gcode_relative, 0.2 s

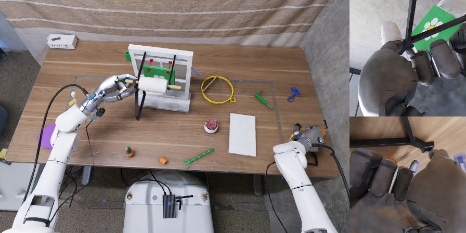R 484 -618 37, 63 -8 -77, 13 99 0, 29, tips -35 -147 232, -32 -181 233, -14 -149 135, 6 -152 126, 27 -155 120. L 533 106 274, -13 -99 0, 99 -13 -3, 11, tips -36 156 227, -37 172 227, -9 138 133, 10 140 129, 36 142 125. Camera 72 -47 947, 45 1 -89, 2 -100 0

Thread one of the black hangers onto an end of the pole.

T1 G91 G1 X0.0 Y0.0 Z0.0 A0.0 B0.0 C0.0 S28.1
T2 G91 G1 X0.3 Y0.4 Z-0.6 A-0.4 B0.0 C0.4 S20.8
